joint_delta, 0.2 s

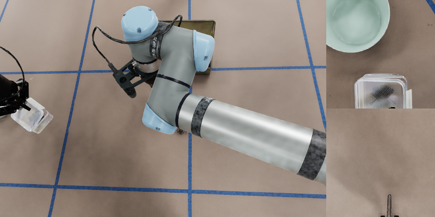R joints 29 -21 48 -77 110 -60, 503 96 26, 0 0 -100, 78 62 0, 16. L joints -49 -90 -103 -113 -122 -109, 433 503 74, 0 0 -100, 84 -54 0, 0. Camera 160 -4 706, 38 11 -92, 3 -99 -10

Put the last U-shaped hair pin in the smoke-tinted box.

R495506476519497504499 L507492518485505493500
